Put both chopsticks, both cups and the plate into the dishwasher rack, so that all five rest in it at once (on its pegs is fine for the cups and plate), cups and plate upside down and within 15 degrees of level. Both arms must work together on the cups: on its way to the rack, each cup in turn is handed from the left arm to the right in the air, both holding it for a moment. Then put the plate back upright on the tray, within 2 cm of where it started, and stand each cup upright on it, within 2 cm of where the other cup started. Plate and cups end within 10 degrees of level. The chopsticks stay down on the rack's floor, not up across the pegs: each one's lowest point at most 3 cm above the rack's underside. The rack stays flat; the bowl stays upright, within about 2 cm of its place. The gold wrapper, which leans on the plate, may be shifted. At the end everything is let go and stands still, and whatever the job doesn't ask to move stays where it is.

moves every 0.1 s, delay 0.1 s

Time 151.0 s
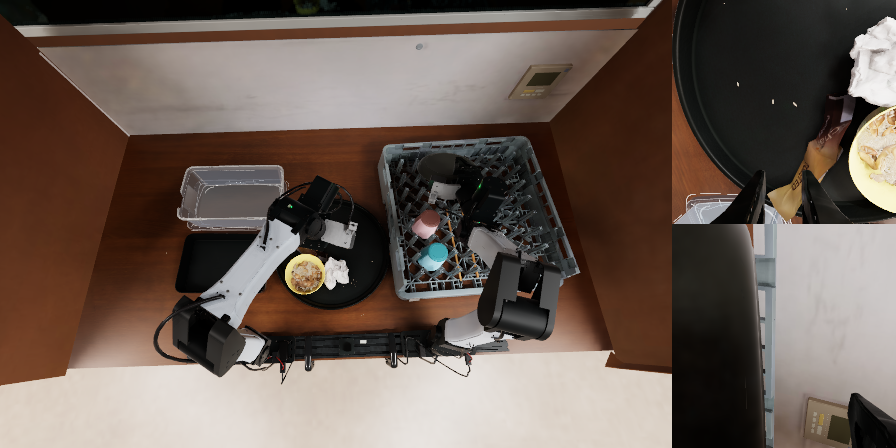C569 R590684366496526596496404526058 L491684314518596522481526405023

R502522490500500504500 L506463502504498489500
R502520490499500504494 L506468503504499490506
R502517491500500503494 L504472502503499491506
R502517491500500503500 L503471502503498492500
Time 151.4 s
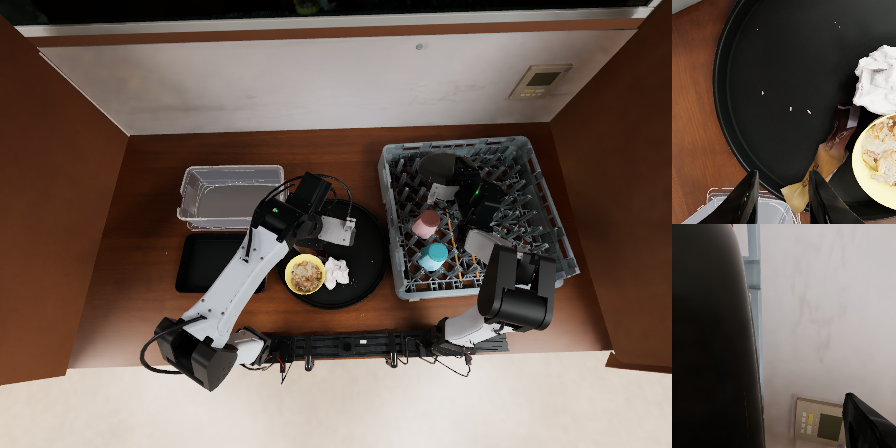C569 R589684367495519598497402519053 L492675313526593526484531406028

R502519491498500503500 L503471503503498492500
R502519491497500503500 L504474504503499493500
R502518491497500503500 L503479504503499494500
R502517491498500502500 L502481503502499494500
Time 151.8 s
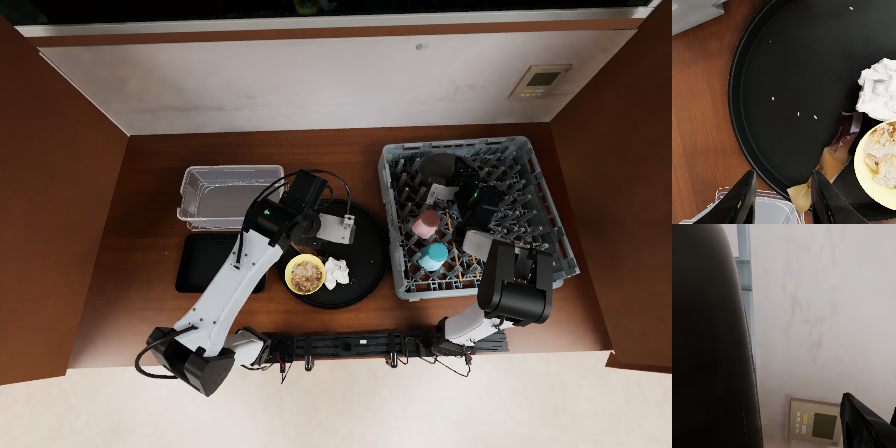C569 R589684368495515599498401515053 L493669313530591529486534407028

R502518491497500502500 L502481503502499495500
R502517491497500502500 L502480504503499495500
R502516491497500502500 L502480504503499495500
R502516490497500502500 L501483503502499495500
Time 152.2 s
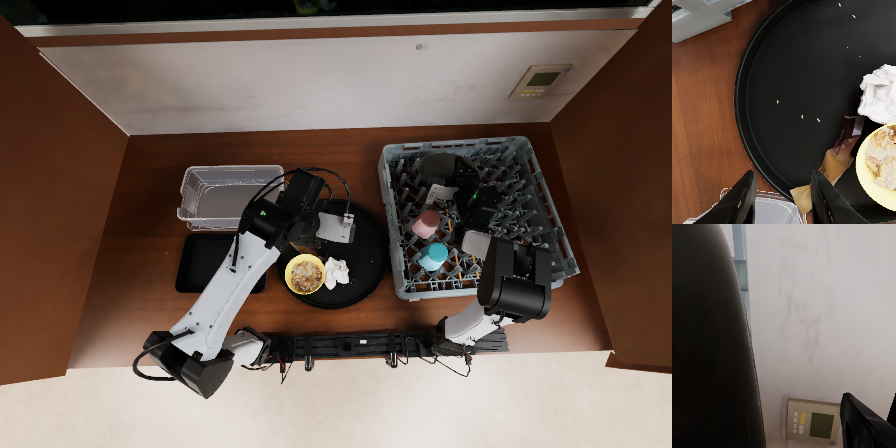C569 R589684368495513599498401513053 L493667313532590530487536408028

R502517490496500502500 L501485503502499496500
R502517490496500502500 L501488503501499496500
R502516490495500502500 L501489504501499497500
R502516490495500502500 L501490504501499497500
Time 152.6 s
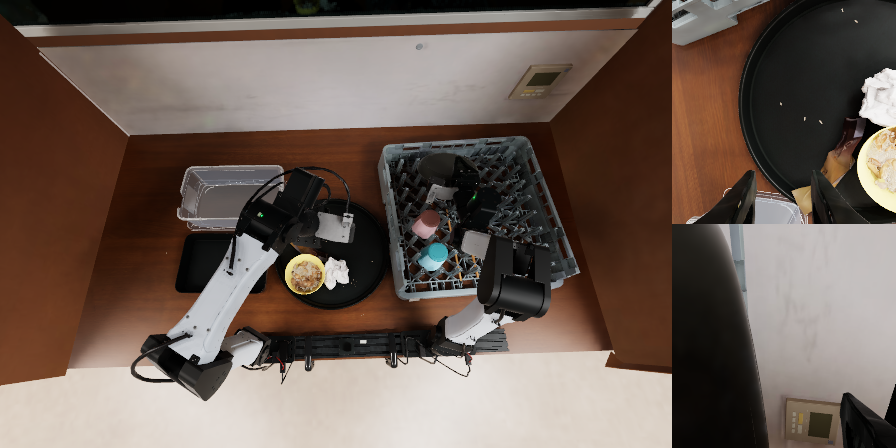C569 R589684368495512599498401512053 L493666312533589531488537408028

R502516490495500502500 L500490504501499497500
R502516490495500502500 L500490504
R502516490495500502500 L501490504
R502516490495500502500 L501490504
R502512492496500501500 L500490504
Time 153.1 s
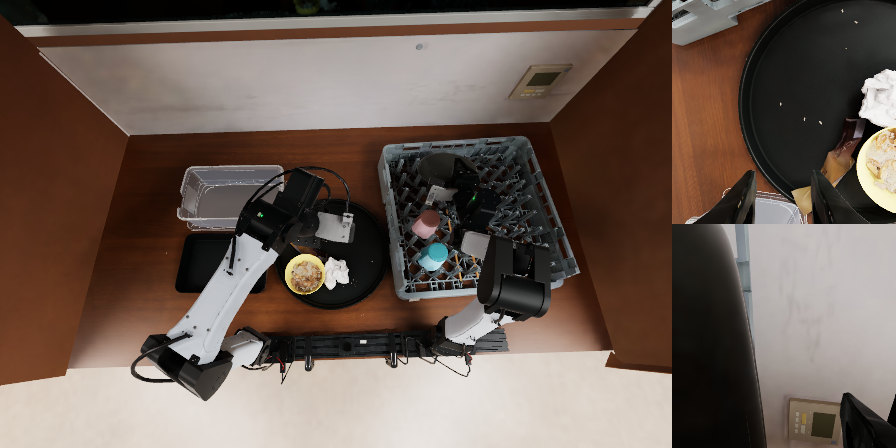C569 R589687367495514599499401514053 L493666312533589531488536408028

R502508495 L500490504
R501503497 L501490504
R501502498 L501490504
R501502498 L501490504
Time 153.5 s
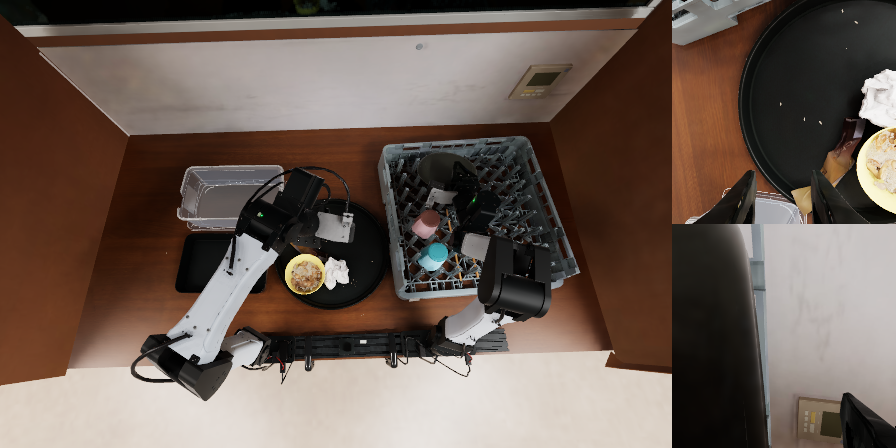C569 R590688366495515599500401515053 L493666312533589531489536408028

R501502498 L501490504
R501502498 L501490504
R501502498 L500492503
R501501498 L500496502
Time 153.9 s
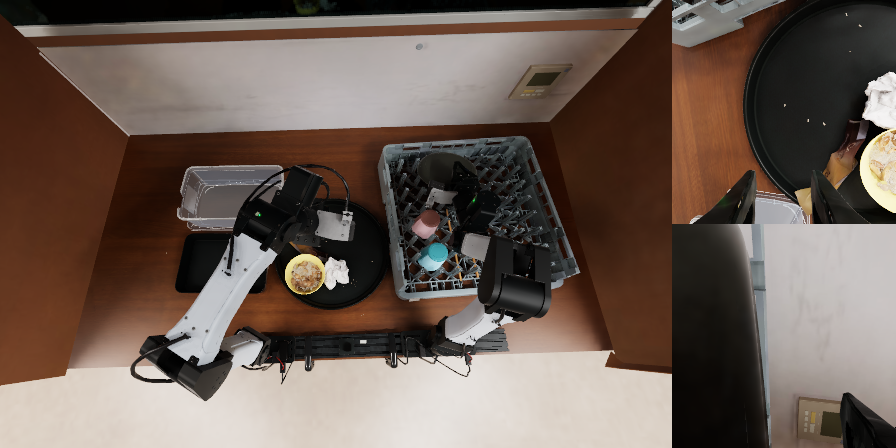C569 R590688366495516599500401516053 L493663313535588532490538408028

hold
hold
hold
hold
hold
